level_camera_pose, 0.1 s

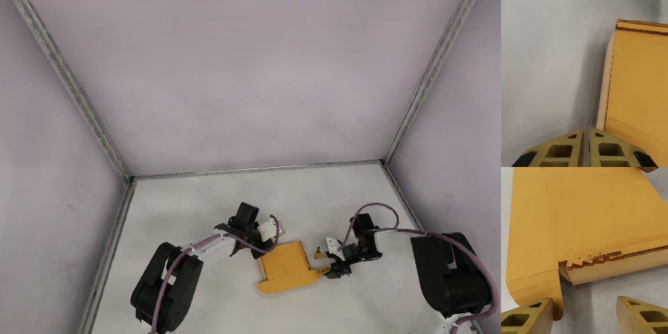R 197 844 346, -82 57 -3, -2 3 100, 40. L 45 833 415, 61 75 24, 37 0 -93, 0. Camera 884, -2 73 68, 100 3 0
R549711336418557497498503600040 L511708354561575524537500407000

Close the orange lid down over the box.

R548713336418557497497502600040 L510710353559577523537499407000
